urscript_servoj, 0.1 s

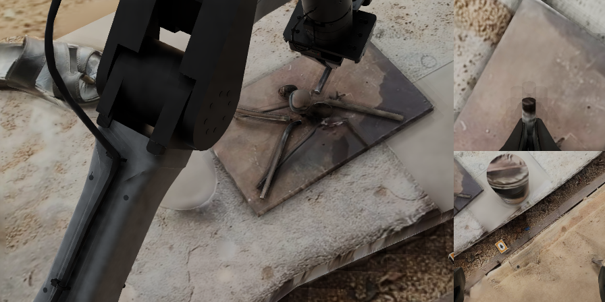R joints -14 78 97 -84 -5 -12, 274 -276 395, 44 -1 -90, -2 -100 1, 98. L joints -23 150 122 -51 -1 -6, 496 20 46, 17 -6 -98, -29 -96 0, 8. Camera -1 -3 701, 45 19 -87, 17 -98 -13
servoj([-0.2389, 1.3553, 1.7016, -1.4728, -0.0948, -0.2058]) # right
rq_move(0) # right
servoj([-0.3936, 2.6188, 2.1279, -0.8982, -0.0127, -0.0984]) # left
rq_move(235) # left

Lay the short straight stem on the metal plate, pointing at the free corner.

servoj([-0.3894, 2.6311, 2.1291, -0.8804, -0.0135, -0.0843]) # left
rq_move(255) # left
